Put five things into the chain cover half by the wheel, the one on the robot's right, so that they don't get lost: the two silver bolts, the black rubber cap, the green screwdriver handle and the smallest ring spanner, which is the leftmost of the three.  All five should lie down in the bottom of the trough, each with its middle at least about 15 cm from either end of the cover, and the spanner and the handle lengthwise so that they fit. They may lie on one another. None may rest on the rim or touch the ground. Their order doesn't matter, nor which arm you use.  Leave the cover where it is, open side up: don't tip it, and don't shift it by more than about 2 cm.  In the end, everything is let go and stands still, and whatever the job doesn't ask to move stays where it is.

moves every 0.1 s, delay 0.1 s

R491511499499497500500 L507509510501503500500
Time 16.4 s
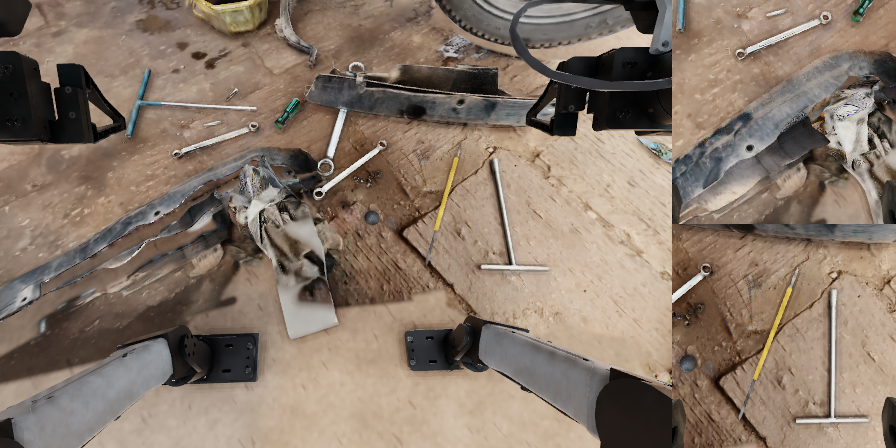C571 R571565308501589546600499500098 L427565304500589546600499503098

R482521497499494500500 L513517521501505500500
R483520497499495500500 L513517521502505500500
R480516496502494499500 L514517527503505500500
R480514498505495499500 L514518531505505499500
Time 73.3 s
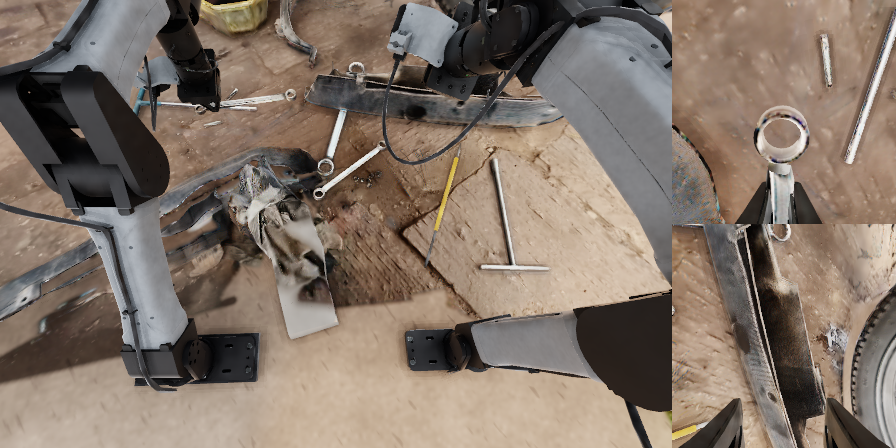C571 R542585351496573568529436571041 L438619359494599512488487599011

L555444524524514493490
L543446520521510493490
L543444521522510493490
L530444518520507493490
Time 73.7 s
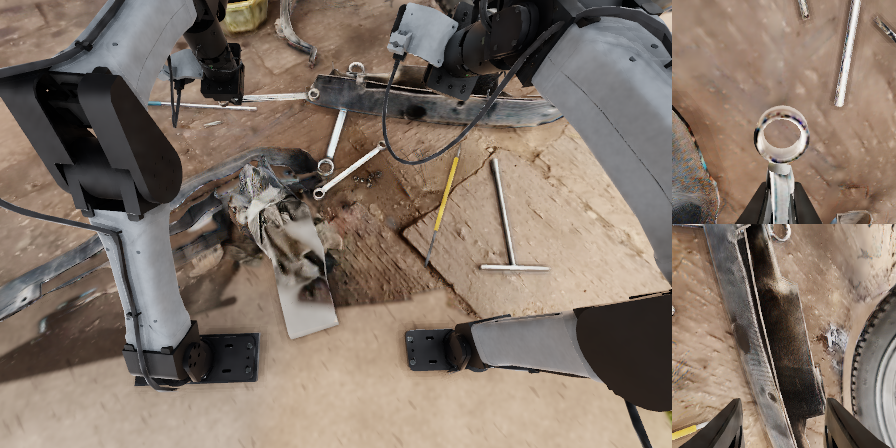C571 R542585351496573568529436571041 L449618362497598518499482598011

L536443520522508493490
L545442521523511492490
L541442519522509492490
L547440521523511492490
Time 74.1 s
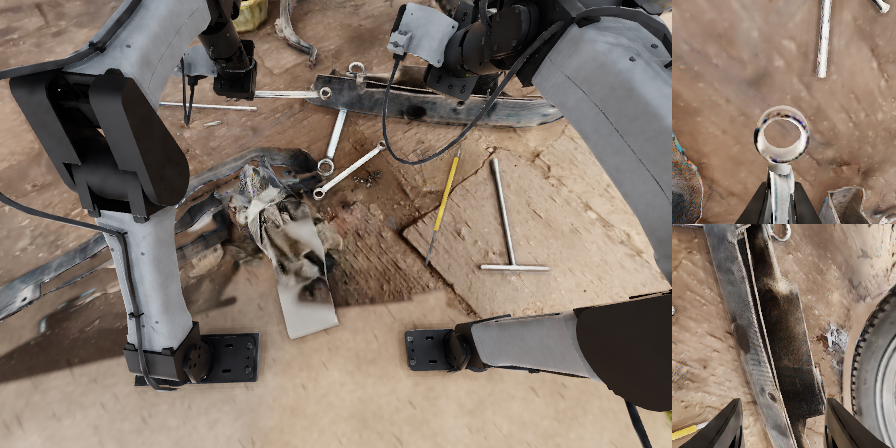C571 R542585351496573568529436571041 L456618365500597524505476597011

L535440518521508492490
L539439520522509492490
L547438522523511491490
L541439520522509491490
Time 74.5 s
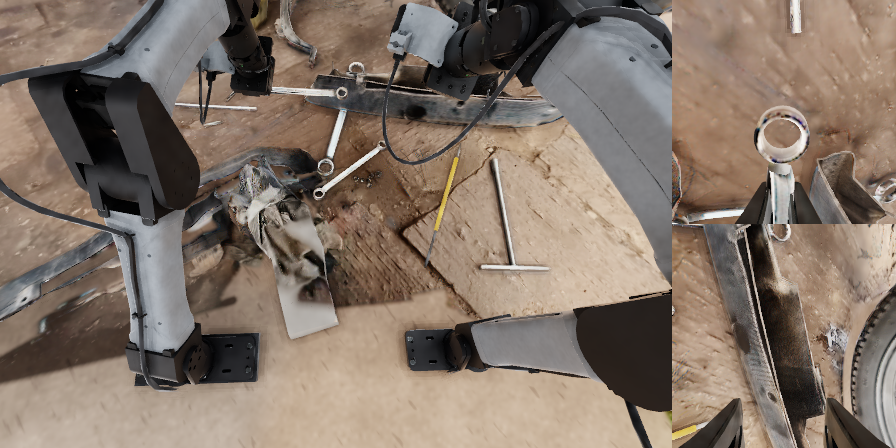C571 R542585351496573568529436571041 L464617367504595530512470595011

L547438522523511490490
L536440520521508491490
L528441518519506491490
L536440521521508491490
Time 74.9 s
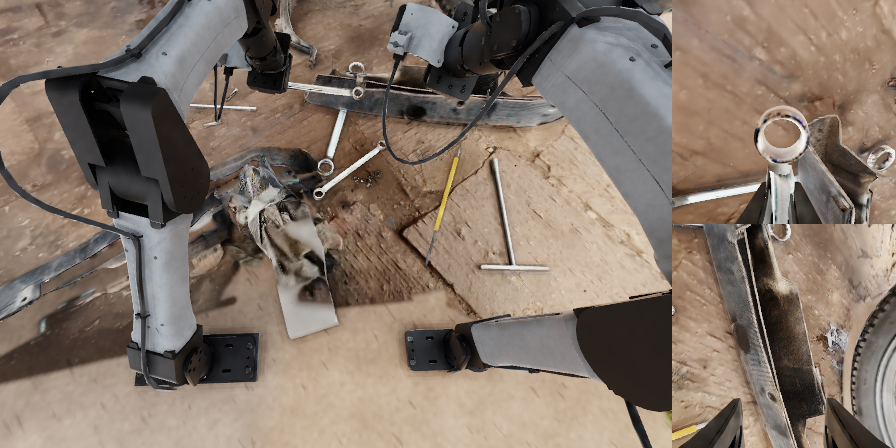C571 R542585352496573568529436571041 L473616370508593535518464592011

L547439525523511490490
L544440524522510490490
L551443525522512490490
L539452521518509491490
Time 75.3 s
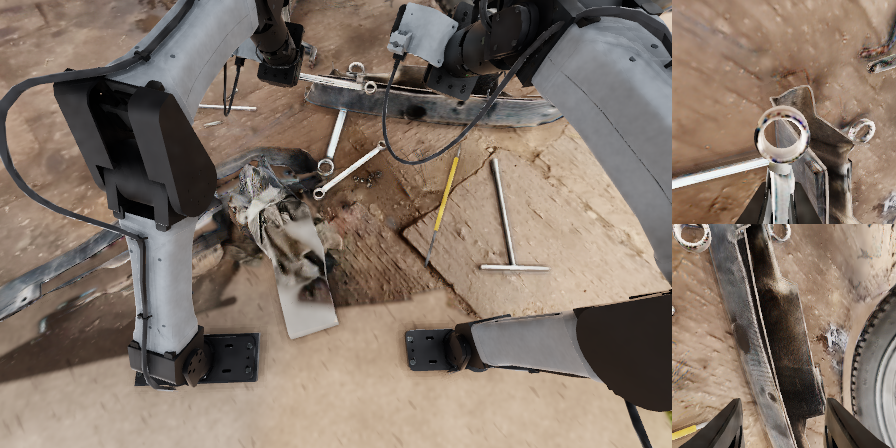C571 R542585352496573568529436571041 L481610373513590542524456586011

L544455521519510491490
L552455520520512490490
L554452520521513490490
L555450515519510490490
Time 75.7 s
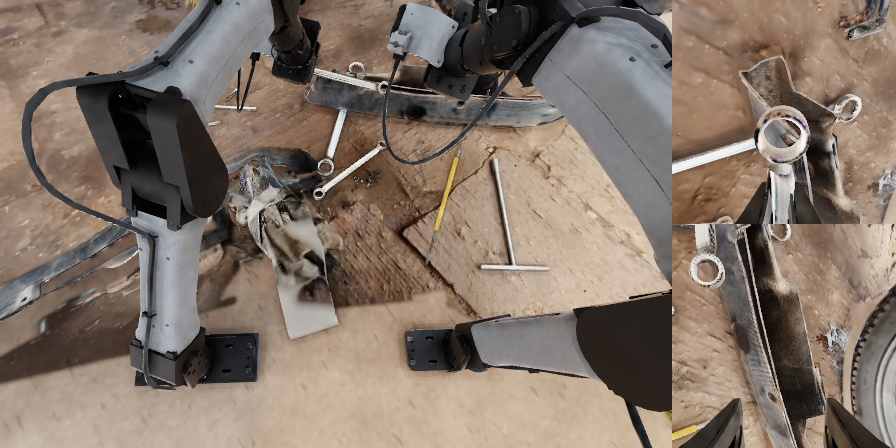C571 R542585352496573568529436571041 L488611375517587546529451582011

L550448510517507490490
L543447507515504490490
L535449507514502490490
L529451507513501491490
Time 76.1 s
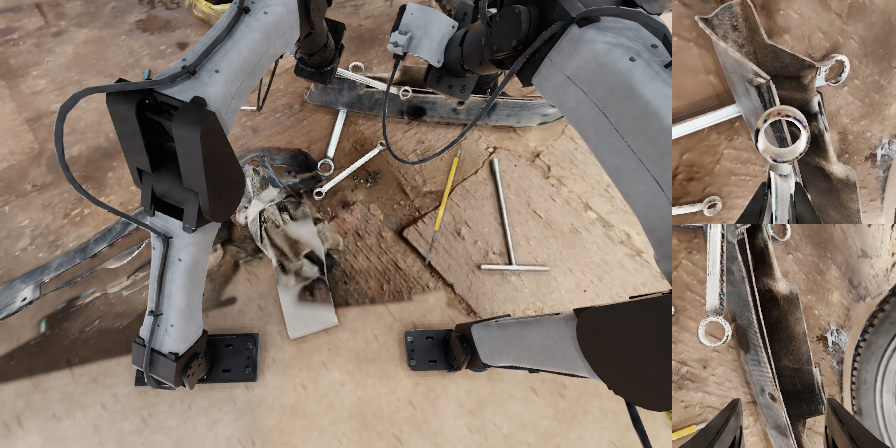C571 R542585352496573568529436571041 L500609374523585548535447577011

L526454506512500491490
L525454505512499491490
L524455504511499491490
L523454504511499492490
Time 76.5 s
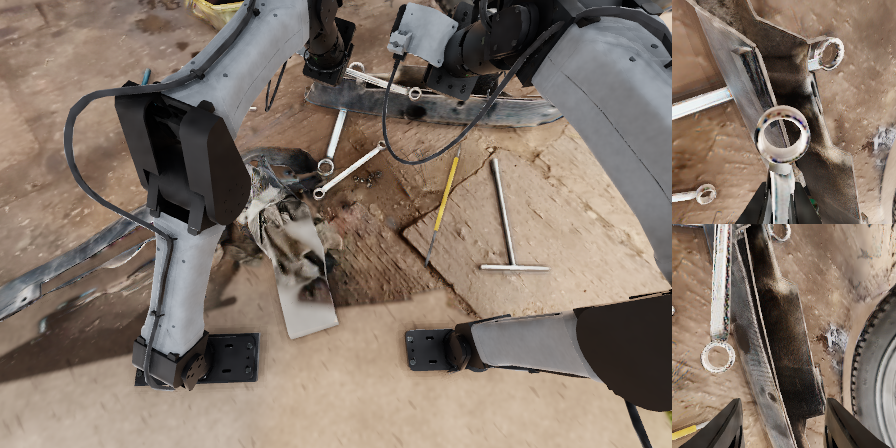C571 R542585352496573568529436571041 L503608373524584548536446577011

L522454504512499492490
L521454504511498492490
L519455504511498492490
L516455505511498492490
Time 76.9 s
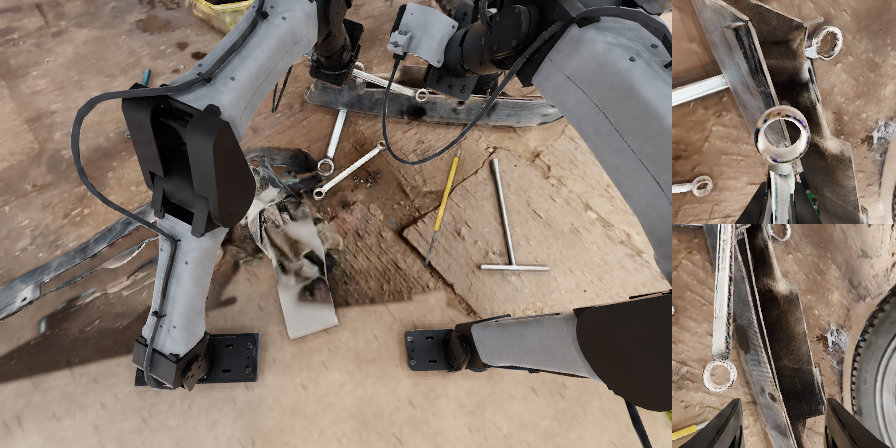C571 R542585352496573568529436571041 L506608372524584549536446576011

L514455506511498492490
L512455507511498492490
L513455507511499492490
L513455507511499492490
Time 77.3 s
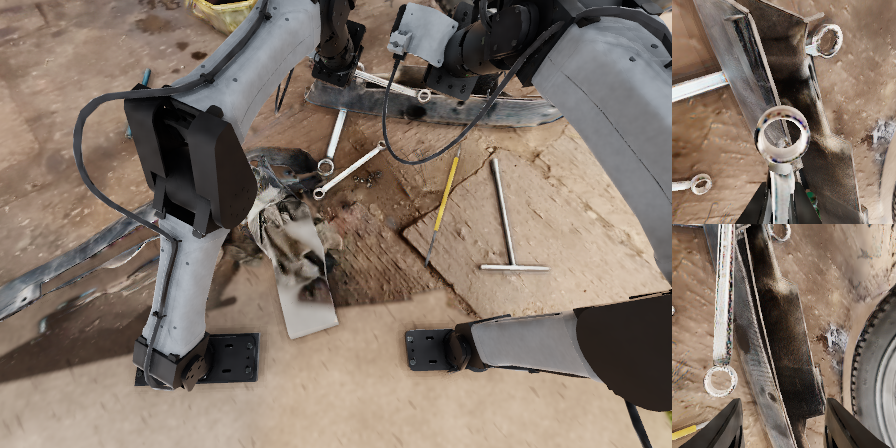C571 R542585352496573568529436571041 L507608372524584549535446576011

L512456507511499492490
L510461506509500493490
L505469504507500495490
L502473502506500496490
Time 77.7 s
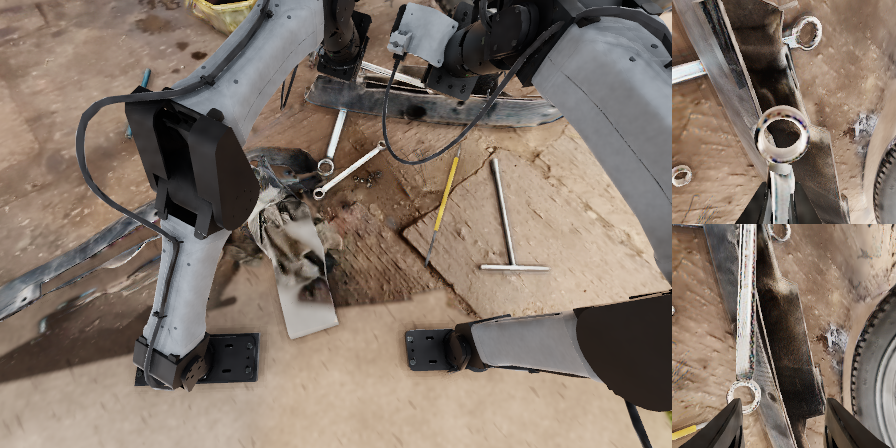C571 R542585352496573568529436571041 L510603373526581553532441574011

L500482500504500498490
L500489499
hold
L499508498
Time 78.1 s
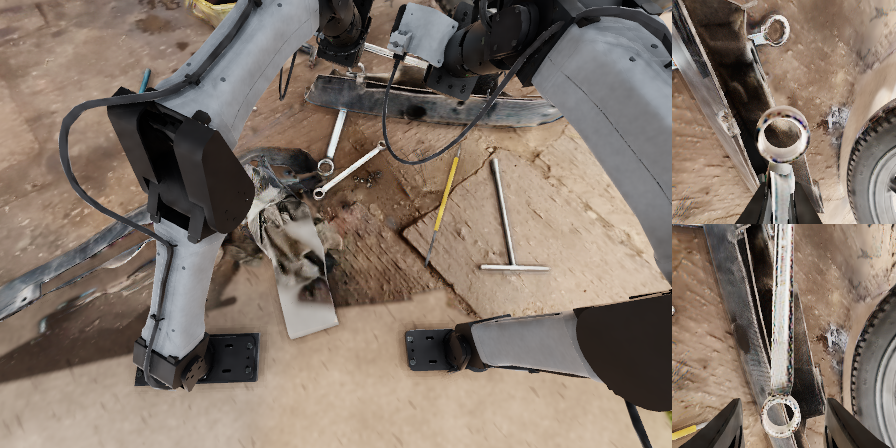C571 R542585352496573568529436571041 L510595374529576558530435570011

L499511498
L499510499
L500507499
L500504500
